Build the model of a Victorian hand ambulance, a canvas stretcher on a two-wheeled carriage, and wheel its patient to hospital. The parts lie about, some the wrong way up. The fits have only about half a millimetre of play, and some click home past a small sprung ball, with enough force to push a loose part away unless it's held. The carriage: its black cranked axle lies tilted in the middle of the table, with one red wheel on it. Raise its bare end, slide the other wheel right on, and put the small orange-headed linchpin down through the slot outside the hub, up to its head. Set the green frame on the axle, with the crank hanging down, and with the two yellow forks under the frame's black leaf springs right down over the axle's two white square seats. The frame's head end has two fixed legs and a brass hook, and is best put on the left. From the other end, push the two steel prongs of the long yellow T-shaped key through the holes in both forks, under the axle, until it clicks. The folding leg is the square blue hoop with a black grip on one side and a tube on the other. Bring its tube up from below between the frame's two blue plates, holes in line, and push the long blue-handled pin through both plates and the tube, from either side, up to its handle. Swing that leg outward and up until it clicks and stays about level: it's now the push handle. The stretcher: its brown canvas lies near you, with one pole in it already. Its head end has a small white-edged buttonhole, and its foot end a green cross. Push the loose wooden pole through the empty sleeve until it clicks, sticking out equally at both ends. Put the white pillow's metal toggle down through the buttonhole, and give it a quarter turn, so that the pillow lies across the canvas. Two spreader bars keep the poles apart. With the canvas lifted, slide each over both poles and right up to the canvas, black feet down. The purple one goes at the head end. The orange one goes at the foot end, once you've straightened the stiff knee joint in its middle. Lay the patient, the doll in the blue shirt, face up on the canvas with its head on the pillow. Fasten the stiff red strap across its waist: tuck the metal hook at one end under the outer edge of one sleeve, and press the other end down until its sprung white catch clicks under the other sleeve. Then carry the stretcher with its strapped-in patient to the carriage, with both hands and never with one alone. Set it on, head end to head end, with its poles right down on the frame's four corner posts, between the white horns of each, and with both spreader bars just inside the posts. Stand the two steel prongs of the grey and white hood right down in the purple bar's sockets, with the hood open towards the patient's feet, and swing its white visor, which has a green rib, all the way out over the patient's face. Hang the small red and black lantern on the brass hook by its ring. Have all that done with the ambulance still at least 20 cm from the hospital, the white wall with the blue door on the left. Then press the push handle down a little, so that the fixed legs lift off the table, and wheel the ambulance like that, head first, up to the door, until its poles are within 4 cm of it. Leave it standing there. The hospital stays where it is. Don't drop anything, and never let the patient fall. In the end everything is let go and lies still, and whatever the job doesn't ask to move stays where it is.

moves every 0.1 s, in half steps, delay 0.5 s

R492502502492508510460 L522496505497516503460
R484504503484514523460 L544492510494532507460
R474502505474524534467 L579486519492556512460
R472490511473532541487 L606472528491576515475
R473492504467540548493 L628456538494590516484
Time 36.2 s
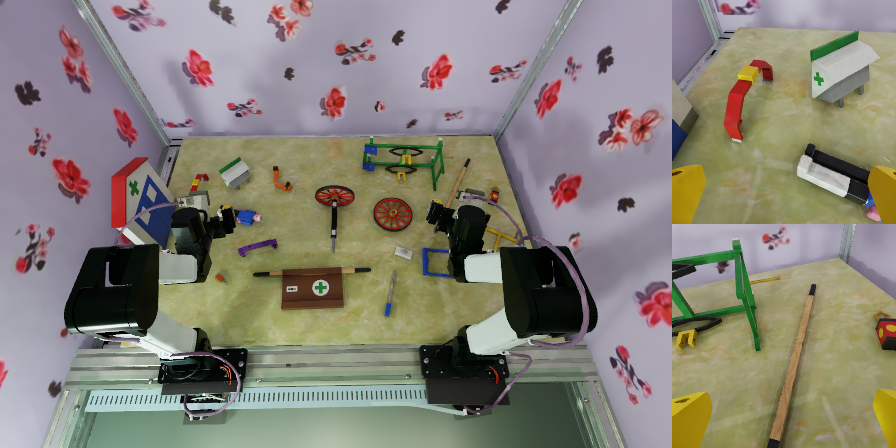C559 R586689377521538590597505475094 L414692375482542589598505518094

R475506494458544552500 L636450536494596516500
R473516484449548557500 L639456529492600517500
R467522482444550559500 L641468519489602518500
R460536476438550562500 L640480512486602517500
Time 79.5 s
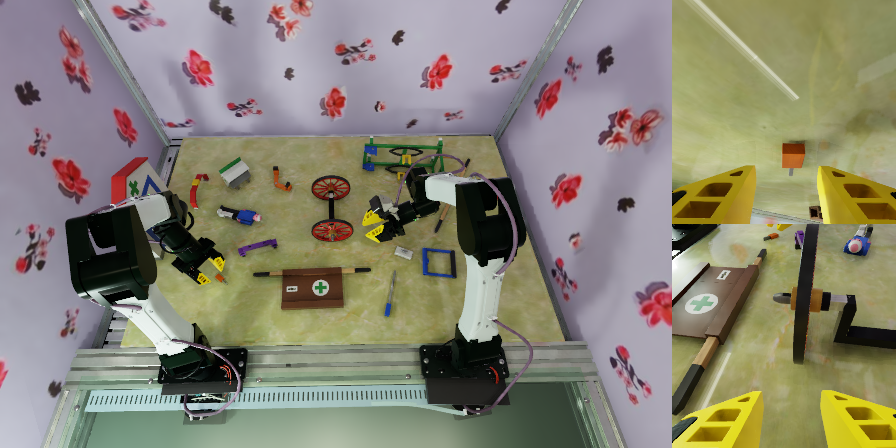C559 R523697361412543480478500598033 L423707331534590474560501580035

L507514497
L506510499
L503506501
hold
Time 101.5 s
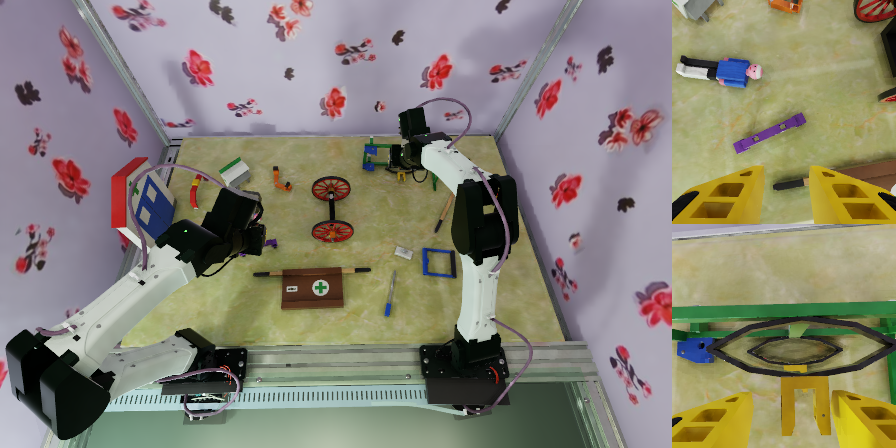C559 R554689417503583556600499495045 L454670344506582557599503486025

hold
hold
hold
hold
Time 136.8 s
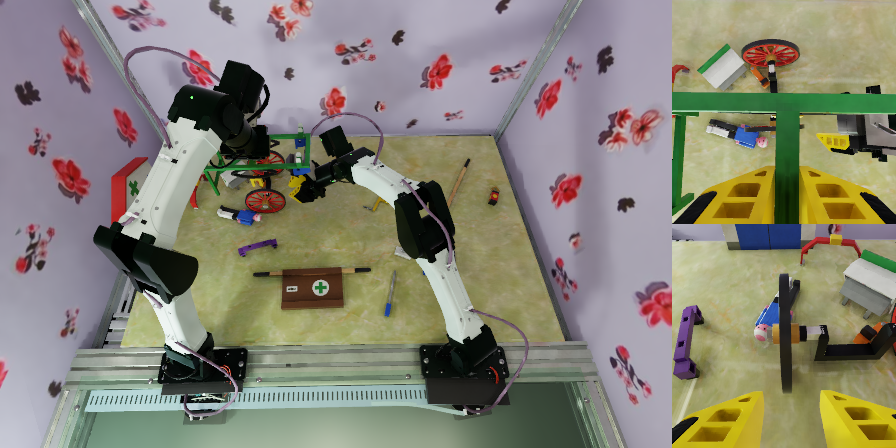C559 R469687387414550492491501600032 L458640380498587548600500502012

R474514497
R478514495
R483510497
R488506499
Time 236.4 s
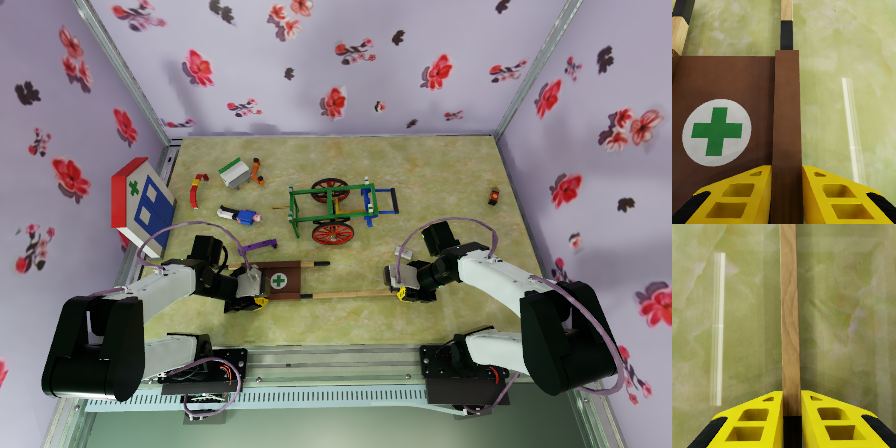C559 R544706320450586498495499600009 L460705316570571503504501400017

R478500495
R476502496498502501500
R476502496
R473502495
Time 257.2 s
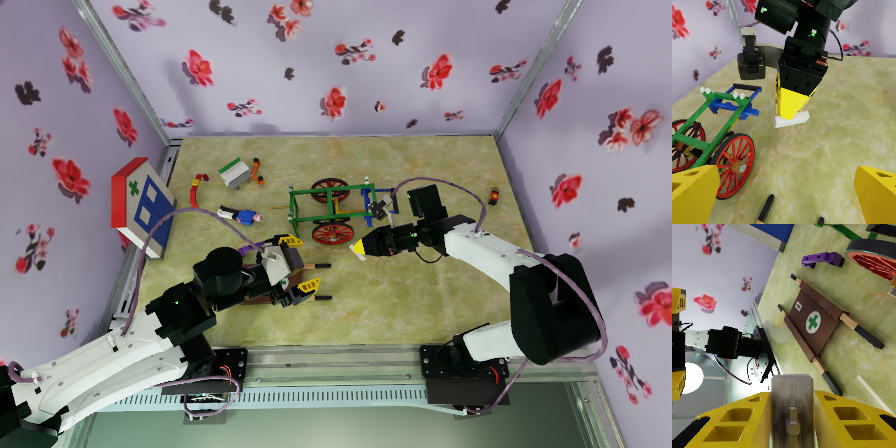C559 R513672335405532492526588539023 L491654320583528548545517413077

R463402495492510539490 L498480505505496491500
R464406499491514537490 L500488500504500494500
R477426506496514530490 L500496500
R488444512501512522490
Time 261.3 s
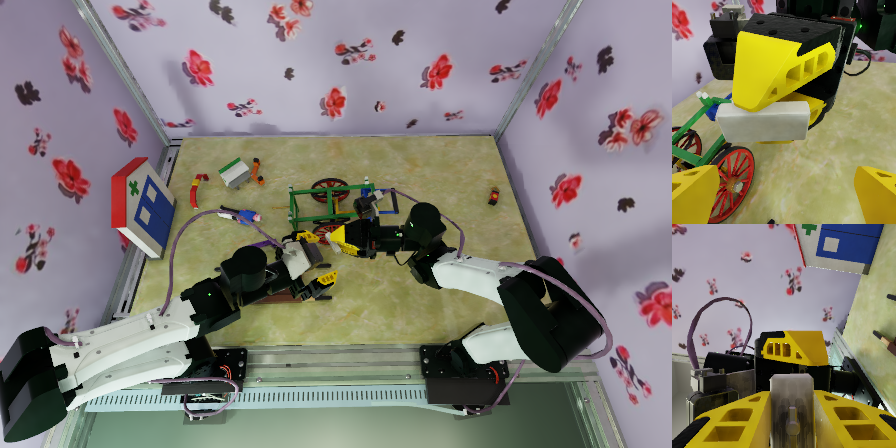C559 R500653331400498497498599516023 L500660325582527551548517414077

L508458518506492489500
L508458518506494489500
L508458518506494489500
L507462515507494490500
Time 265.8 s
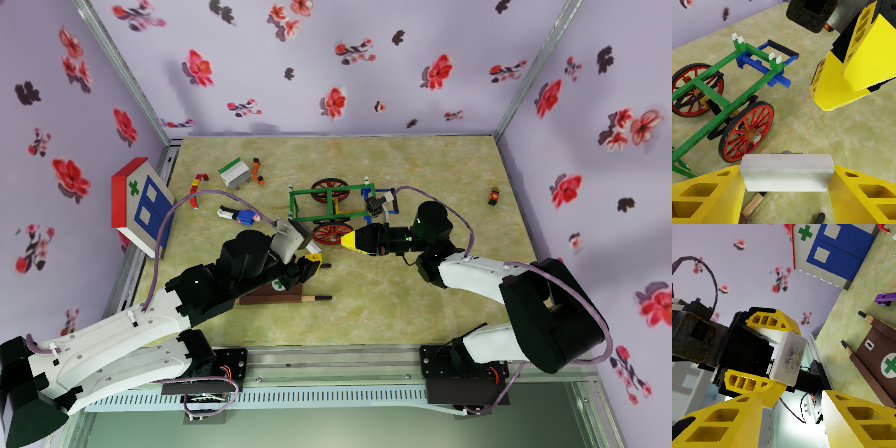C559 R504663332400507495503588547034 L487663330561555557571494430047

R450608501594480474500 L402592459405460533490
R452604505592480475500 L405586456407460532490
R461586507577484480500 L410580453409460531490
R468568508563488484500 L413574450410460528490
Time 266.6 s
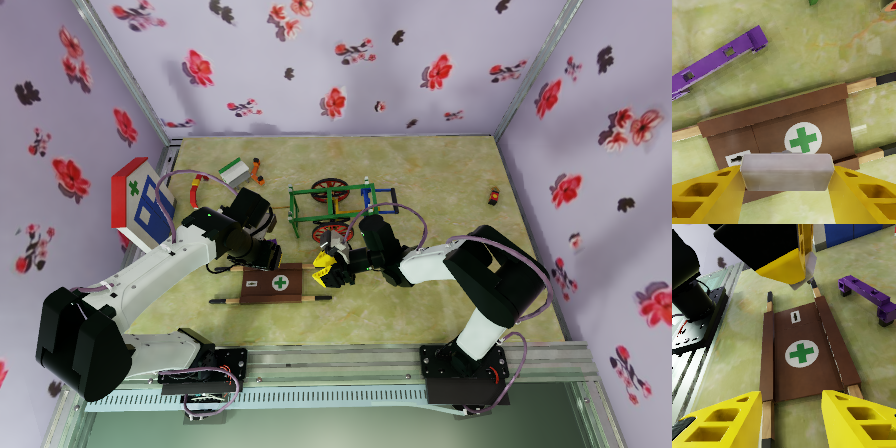C559 R488694328408539494500515599034 L455690334508599507599492487047

R490506502 L491534458472496502490
R490504502 L492526459476496500490
R491502500 L491522458476496500490
R493498499 L492520455476496500490
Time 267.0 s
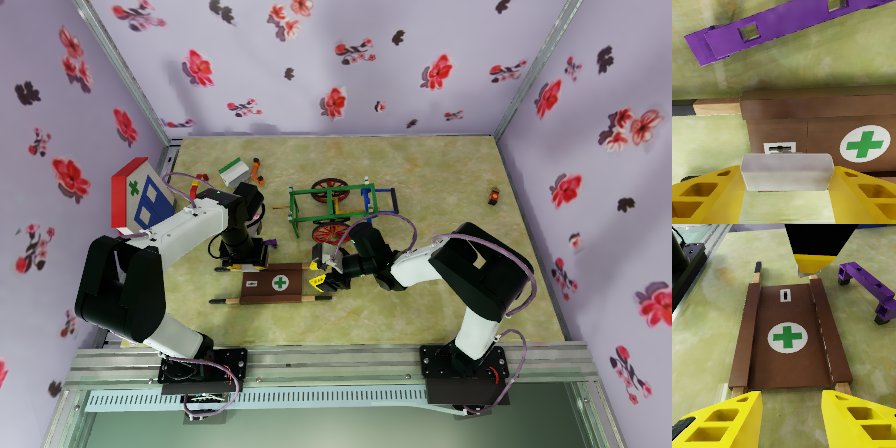C559 R487697329410543498499502600034 L447698333500599486600500500047

R496498495 L492520455476496500490
R498498496 L492518455476496500490
L492514459478498501490
L494506468483498501490
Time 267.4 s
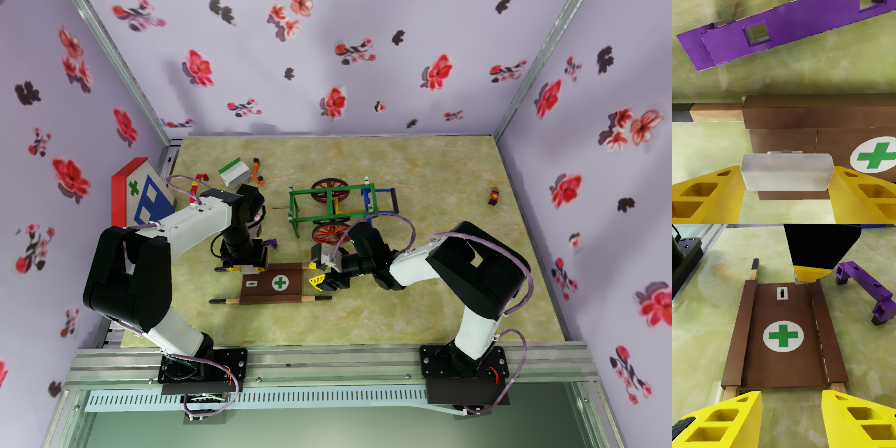C559 R486698330410543498498500600034 L447700333500599485600500501047

L495500476487500501490
L497498484492500502490
L498500490
L498500496
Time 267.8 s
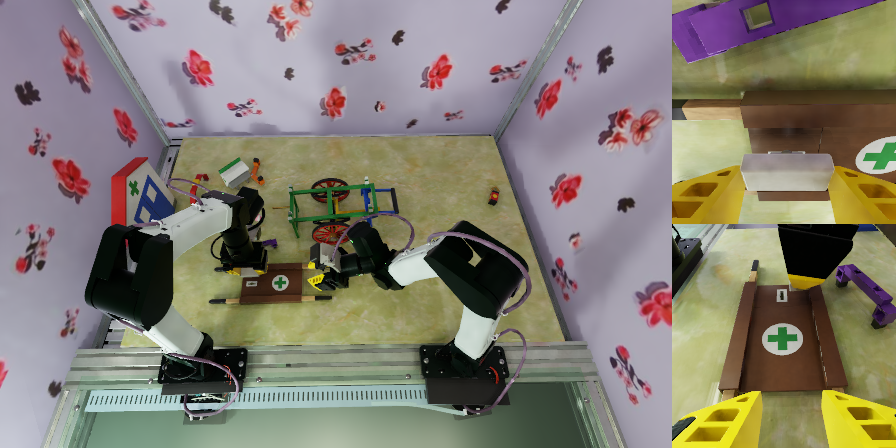C559 R486698330410543498498500600034 L447703330501598480600500502047

hold
hold
hold
hold
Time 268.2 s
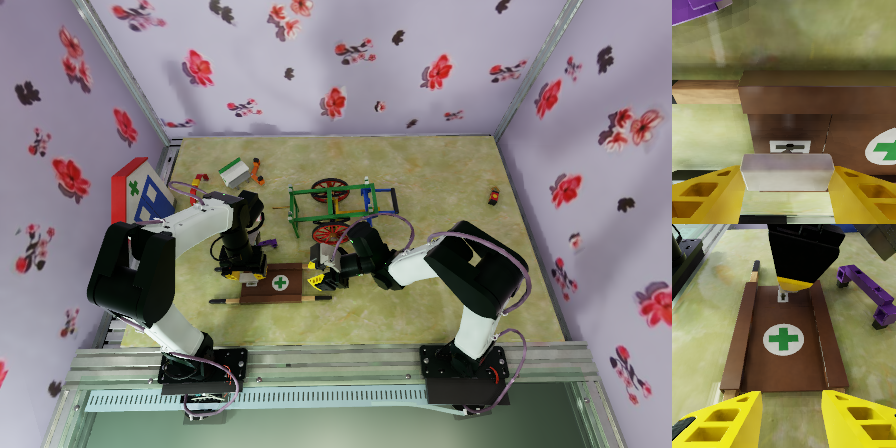C559 R486697329410543497497500600034 L446703328501597475600500503047

L501502497
L504504494503500501490
L506506493
L508506494506500499490
L508504503508500498490
L510506508510500498490
L510502517512500497490
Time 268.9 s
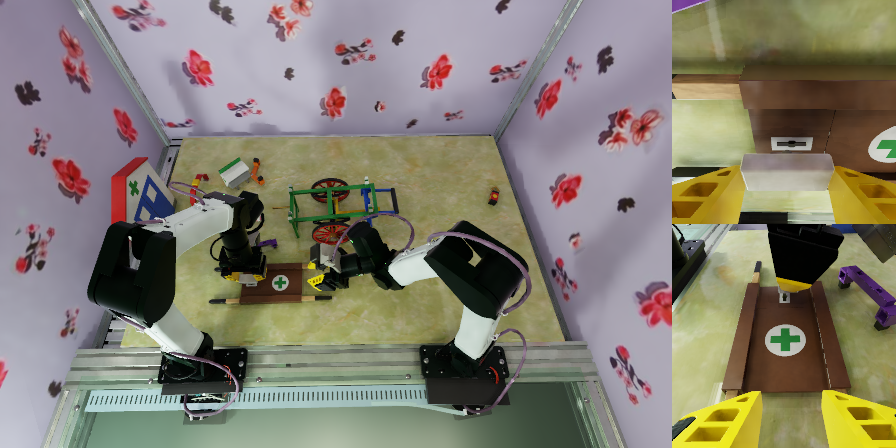C559 R485697329410542497497500600034 L446703327500596474600501503047

L510500517514502496490
L510498517512502497490
L509498516512502497490
L510496517512502497490
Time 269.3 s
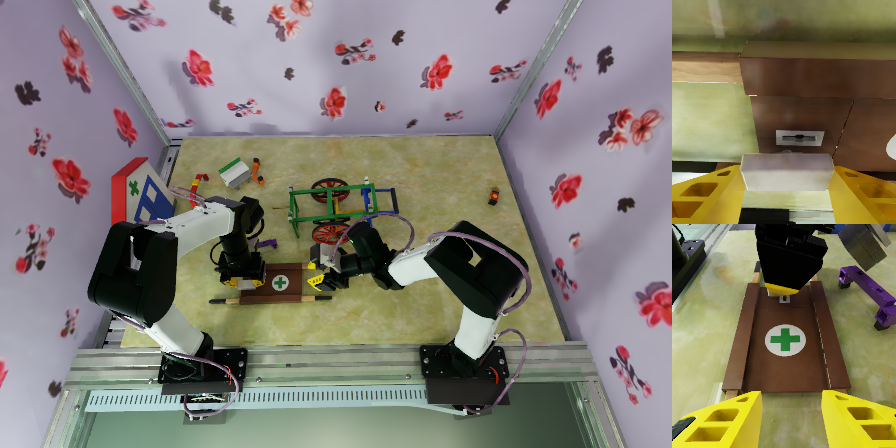C559 R485697329410542497497500600034 L445704324499596471600502504047

L510496517512502497490
L509496514509502496490
L505496511507500497490
L503494507505500497490
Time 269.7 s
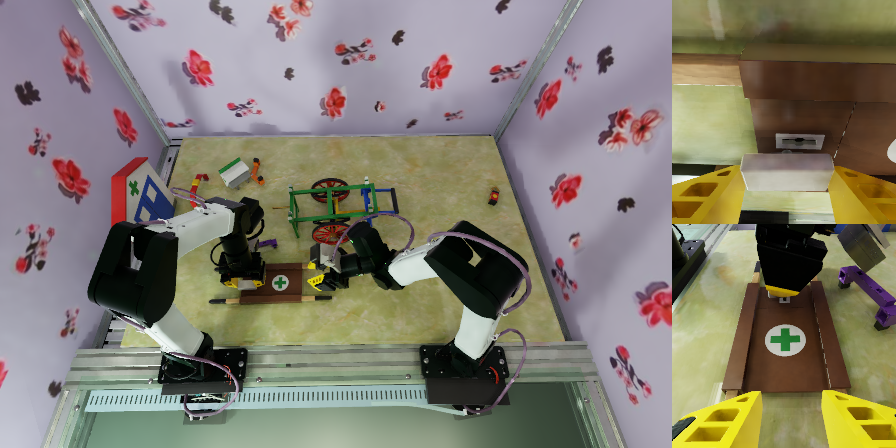C559 R485697329410542497497500600034 L445705324499596471600502504047

L502496504
hold
hold
hold
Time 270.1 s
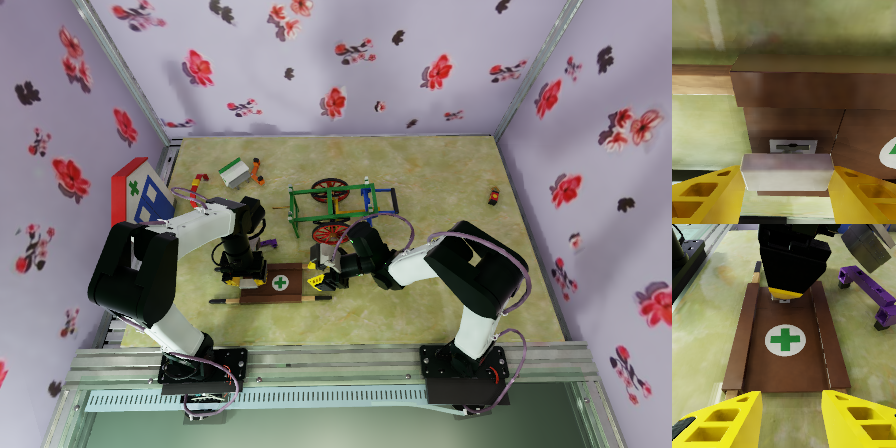C559 R485697329410542497497500600034 L446705325500597474600501504047

hold
L502502499
L504502498
L504502498
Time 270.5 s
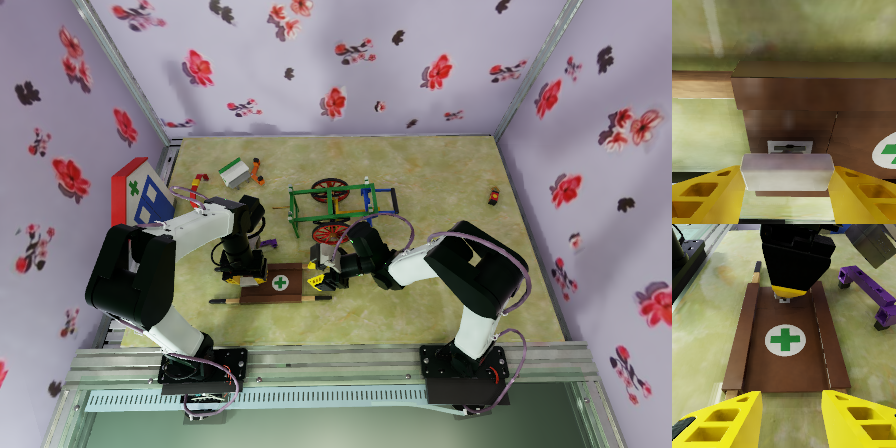C559 R485697329410542497497500600034 L447704326501597476600500504047

L504502498
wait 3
L500506500
L500508500
L500510500
L500510500
L500512500
L500512500
L499512498
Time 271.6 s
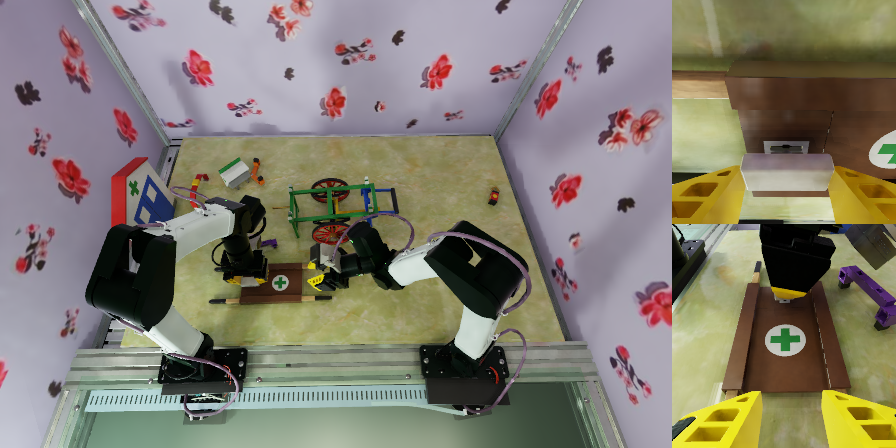C559 R485697329410542497497500600034 L447705326501597476600500504047

L499510498
L499510498
L499510498
L499510498
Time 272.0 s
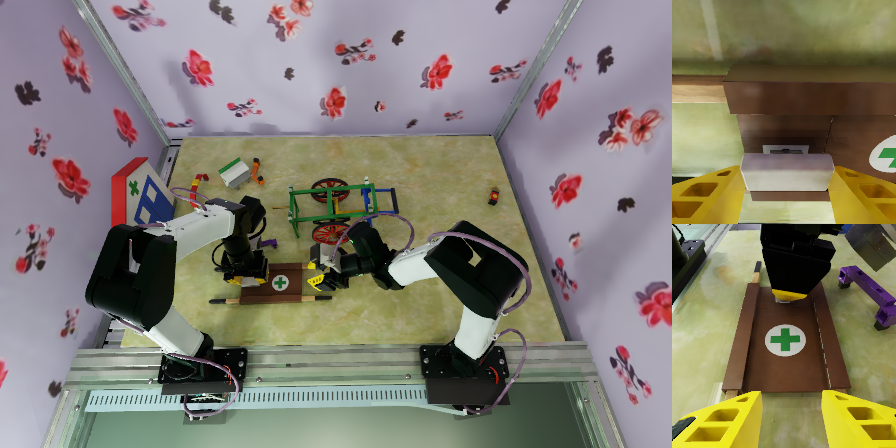C559 R485697329410542497497500600034 L447705326501597477600500504047

L499510498
L499510498
L499510498
L499510498
L499510498
L499510498
L499510498
L499510498
L497508497
L496506495
L496506495
L496506495
L496506495
L496506495
L496506495
L496506495
L496506495
L496506495
L497506497
L496506495
L496506495
L496506495
L496506495
L497504497
L497500497
L497500497
L496500495
L496500495
L497500497
L497500497
L497500497
L497500497
L496500495
L497500497
L496500495
L496500495
L496500495
L497500497
L497496497
L497492497
L497494497
L496494495
L497494497
L497494497
L497494497
L497494497
L498494496
L498494496
L498494496
L499494498
L500494500
L501494502
L500496504
L500496504
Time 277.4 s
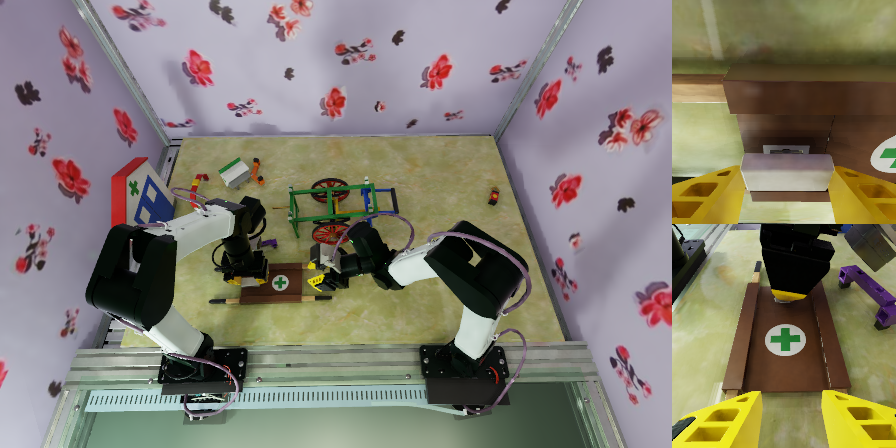C559 R486697329410543497497500600034 L447705326501597476600500504047

hold
hold
L502500504
L500504504
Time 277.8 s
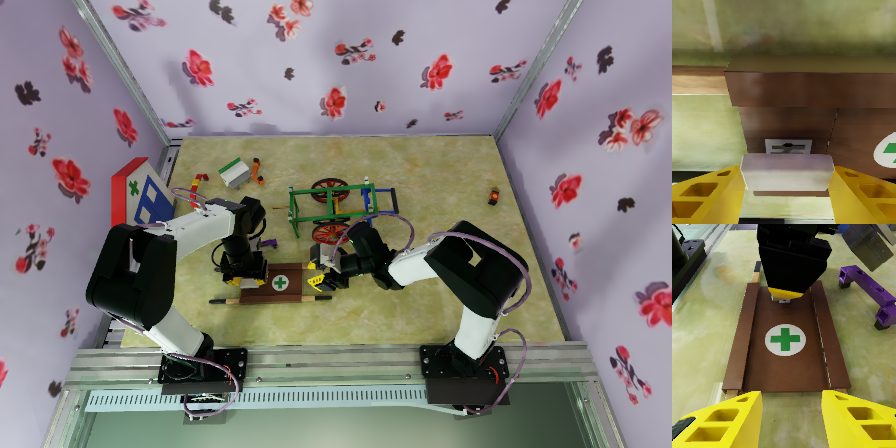C559 R486697329410543497497500600034 L447705325501597475600500504047

L500506504
L500508504
L502510504
L502514504
L500512504
L500512504
L500512504
L502512504
L500512504
L502510504
L500508500
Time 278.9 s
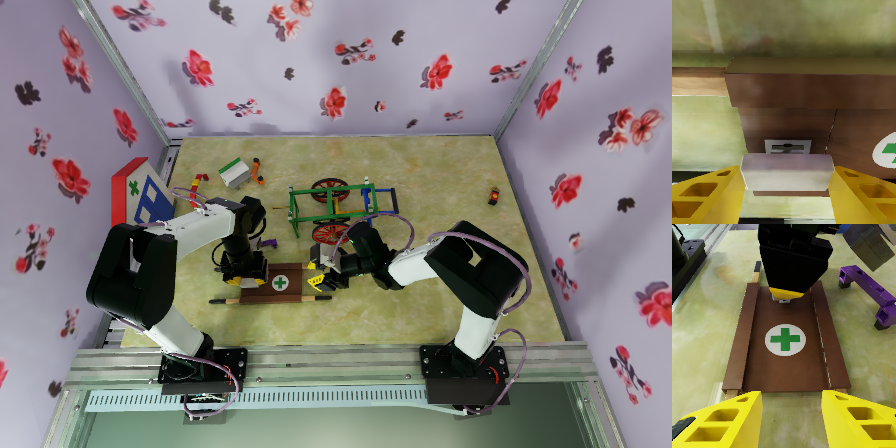C559 R486697329410543497497500600034 L447705325500597475600501504047

L499506498
L499506498
L500504500
hold
hold
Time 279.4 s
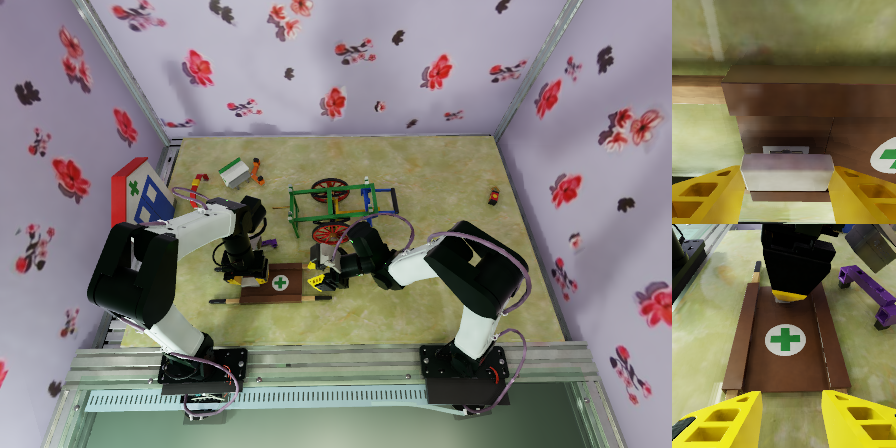C559 R486697329410543497497500600034 L447705326501597476600500504047

hold
L499506498
L499512498
L500512500500510500490
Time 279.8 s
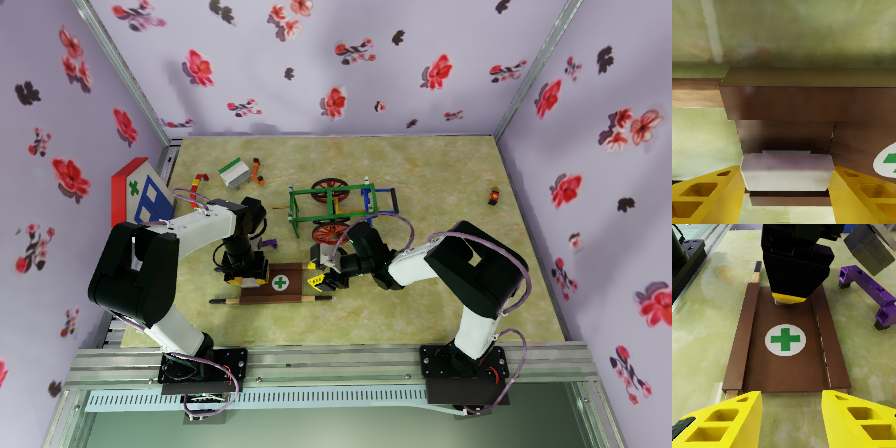C559 R486697329410543497497500600034 L447706326501597476600500503047

L500510500500522500490
L500508500501546502490
L498508501501568502490
L500508500501586502490
L498508501499594503490
L495508504499598503490
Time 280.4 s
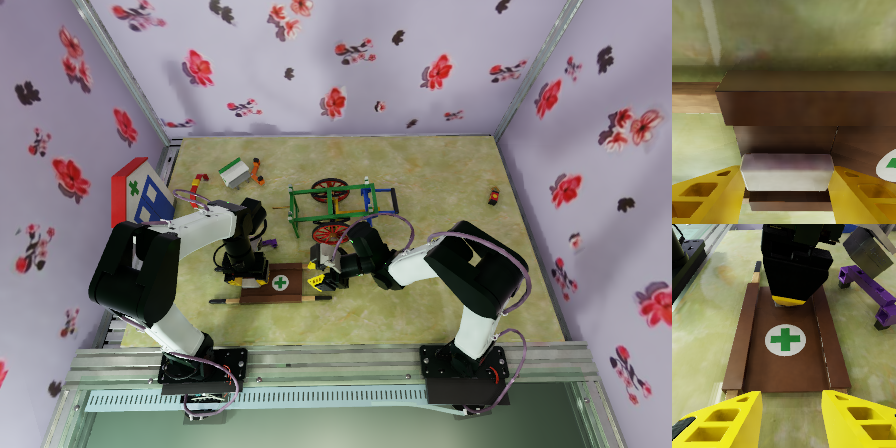C559 R486697329410543497497500600034 L447707326500597476600499500047

L494508507502600504490
L493508508502600504490
L494508507502600504490
L495508509501600502490
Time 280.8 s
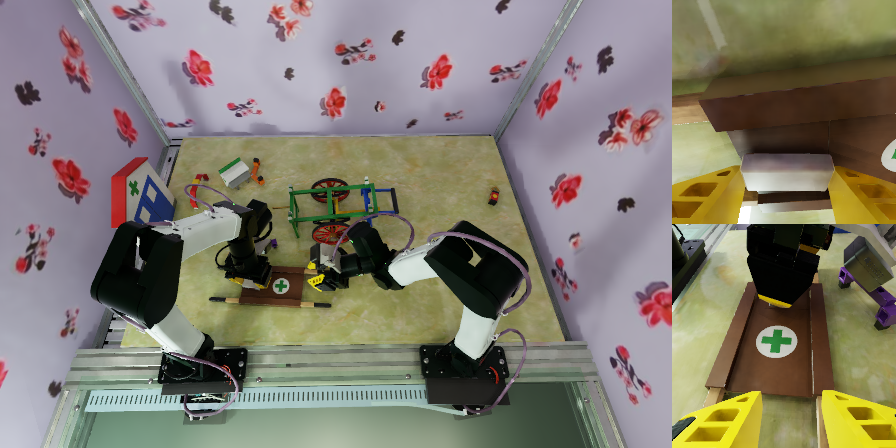C559 R486697329410543497497500600034 L448707325492597478593499463047

L495508509503600501490
L495508509504600500490
L495508509504600500490
L495508509503586501490
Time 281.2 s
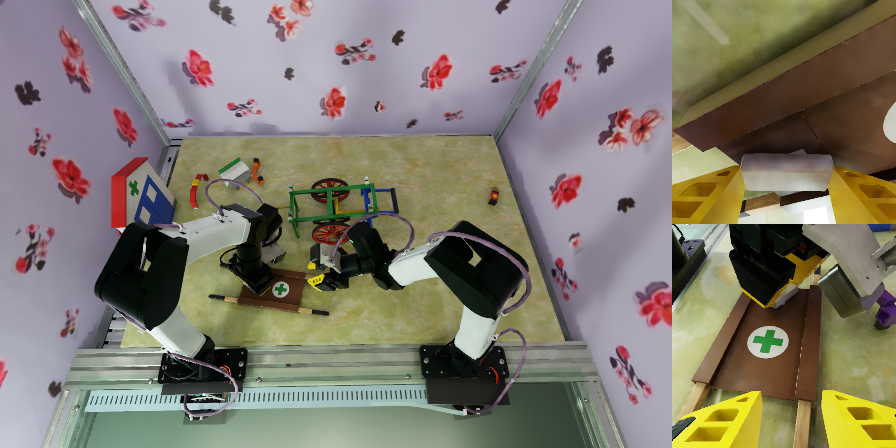C559 R486697329410543497497500600034 L448707325483597482570500429047

L495508509503574501490
L496508506503548501490
L496508506503530501490
L496508506503516501490
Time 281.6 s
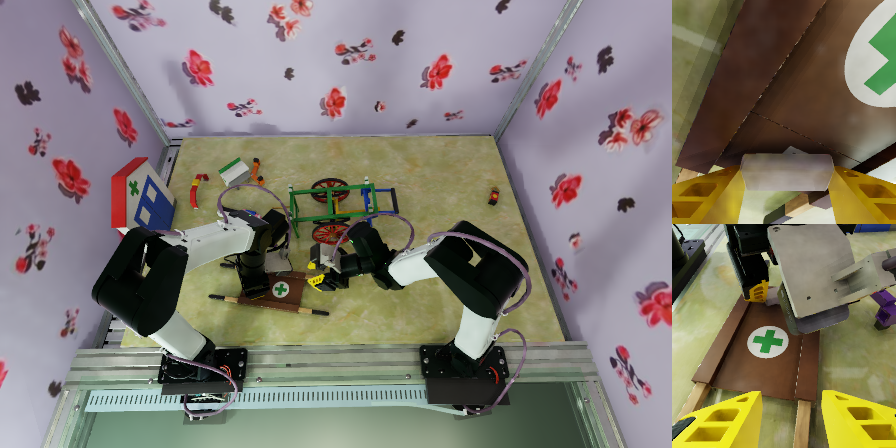C559 R486697329410543497497500600034 L448707325477597493530500405047

L498508505503510501490
L497508503503508501490
L497508503503506501490
L497508503
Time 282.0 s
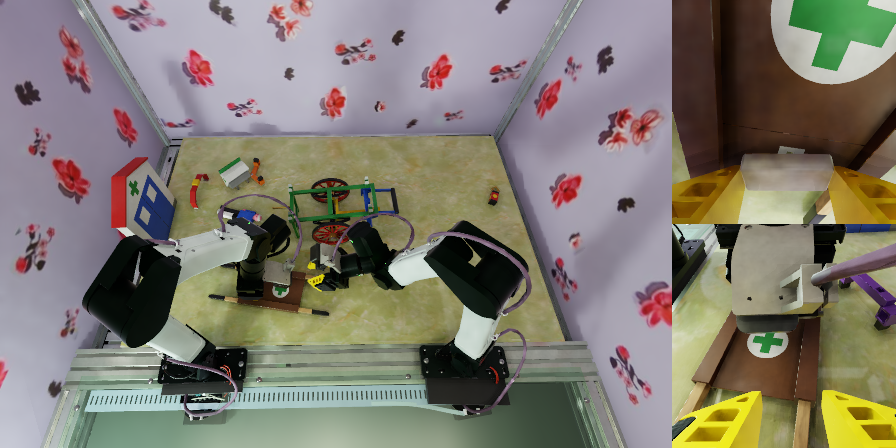C559 R486697329410543497497500600034 L447707325476597499503500400047

L497508503
L497506503
L497506503
L499508503
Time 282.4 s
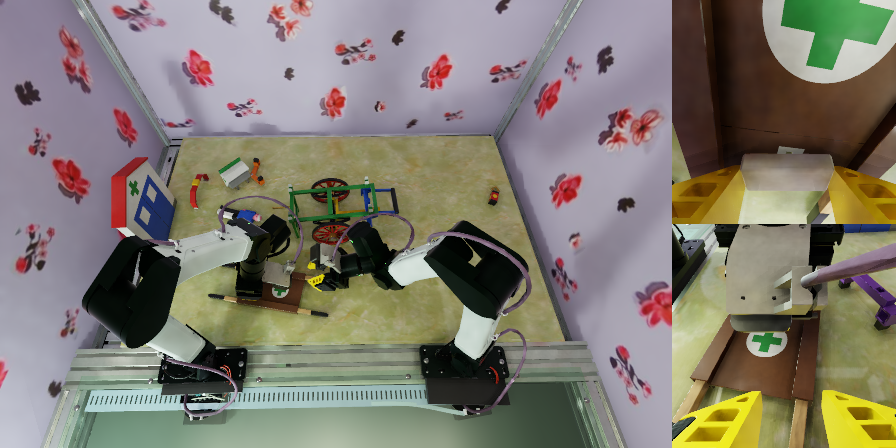C559 R486697329410543497497500600034 L447707325476597499501499400047

L499508503
L499508503
L499508503503518501490
L499508503503532501490
L499506503503540501490
L500506504502542499490
L501506506502530499490
L501508506502520499490
L500508504502512499490
